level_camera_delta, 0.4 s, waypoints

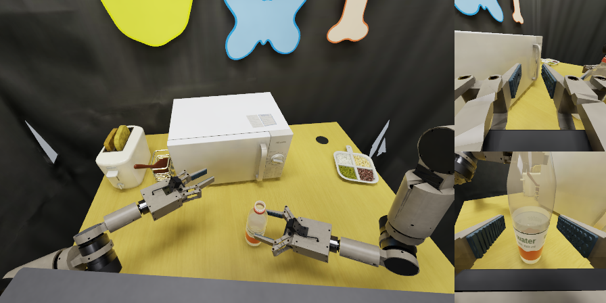R 87 552 252, -85 31 42, 44 1 90, 74. L -71 474 365, 80 11 59, 60 0 -80, 31. Base. Head 3 45. Camera 673, -1 71 71, 100 2 0

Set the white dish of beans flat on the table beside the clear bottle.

R520494491500500500501 L500500500500500500501 B500500500
